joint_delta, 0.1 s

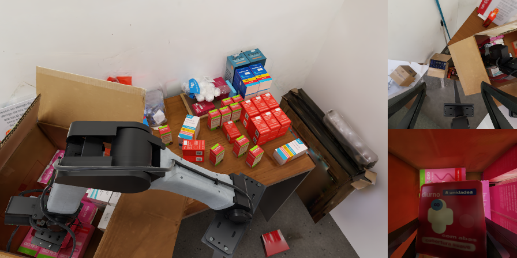R joints 36 133 75 -5 5 17, 405 43 108, 42 18 -89, 31 -95 -5, 82. L joints 14 76 98 -85 6 11, 268 277 491, 45 1 -89, 3 -100 0, 98. Camera -21 -11 831, 32 -49 -81, -84 -54 -1

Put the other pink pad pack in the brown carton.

R497503504505492495495
